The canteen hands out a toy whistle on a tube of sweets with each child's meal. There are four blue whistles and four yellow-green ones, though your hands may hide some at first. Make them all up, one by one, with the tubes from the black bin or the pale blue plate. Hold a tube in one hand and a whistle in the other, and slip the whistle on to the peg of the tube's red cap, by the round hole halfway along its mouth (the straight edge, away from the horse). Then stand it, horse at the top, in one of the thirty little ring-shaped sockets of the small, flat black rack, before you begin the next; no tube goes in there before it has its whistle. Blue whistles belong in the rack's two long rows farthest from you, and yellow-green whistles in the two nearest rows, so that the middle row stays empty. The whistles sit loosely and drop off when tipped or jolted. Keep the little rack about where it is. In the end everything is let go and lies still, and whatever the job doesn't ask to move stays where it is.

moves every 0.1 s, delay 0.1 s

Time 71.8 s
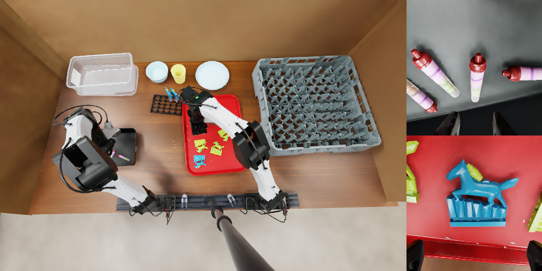C573 R493710329484599495522498403077 L392709299491596472594499465027

hold
hold
hold
L501509500500503500500
L501517500500506500500
L502517499499506499500
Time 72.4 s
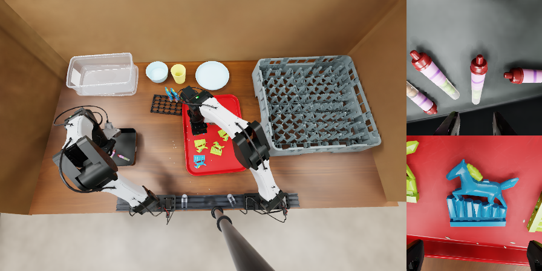C573 R493710329484599495522498403078 L391711299489596472593500464027

L502512498499505498500
R499509498 L500510500499503499500
R499515497500498500500 L500509500
R500518495 L500508500
R504522490497498498500 L501506499
